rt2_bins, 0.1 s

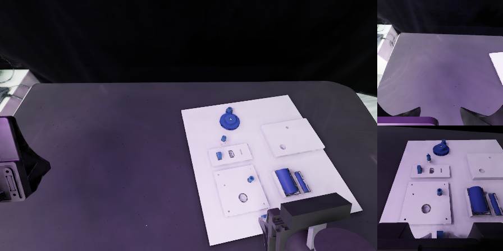R 244 -180 36, 77 8 -63, 10 -99 -1, 32. L 332 256 214, 74 2 -68, 1 -100 -2, 73. Camera 215 6 491, 55 -5 -84, -8 -100 1

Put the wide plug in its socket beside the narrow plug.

0 128 130 128 128 128 130 145 128 128 128 128 128 128 0
